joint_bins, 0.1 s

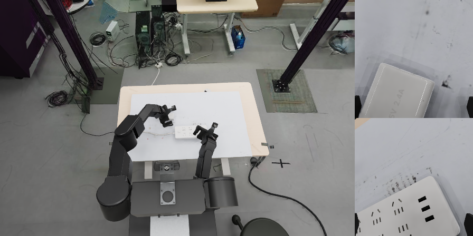R joints -4 -8 -11 -107 -12 -14 57, 447 -225 86, 79 2 -62, -31 -85 -42, 99. L joints 63 -3 -80 25 47 -47 -29, 579 -9 17, 13 -49 -86, -97 -25 0, 99. Camera -133 -23 1326, 48 -3 -88, -5 -100 1

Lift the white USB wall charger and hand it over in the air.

129 132 129 127 128 136 130 200 128 128 128 128 128 128 128 210
